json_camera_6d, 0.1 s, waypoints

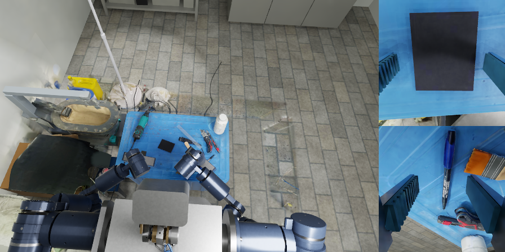R 75 205 1229, 16 29 95, -73 -61 31, 44. L -250 208 1270, -3 29 96, 98 19 -3, 76. Camera 1256, 2 -46 -89
{"right": {"position": [0.075, 0.205, 1.229], "rotation": [-0.666, 0.738, -0.110, -0.729, -0.612, 0.308], "gripper": 0.044}, "left": {"position": [-0.250, 0.208, 1.270], "rotation": [0.186, -0.938, 0.291, 0.982, 0.186, -0.029], "gripper": 0.076}}

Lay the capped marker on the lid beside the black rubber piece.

{"right": {"position": [0.073, 0.206, 1.229], "rotation": [-0.670, 0.733, -0.118, -0.726, -0.613, 0.312], "gripper": 0.042}, "left": {"position": [-0.276, 0.177, 1.215], "rotation": [0.263, -0.941, 0.212, 0.963, 0.245, -0.108], "gripper": 0.077}}
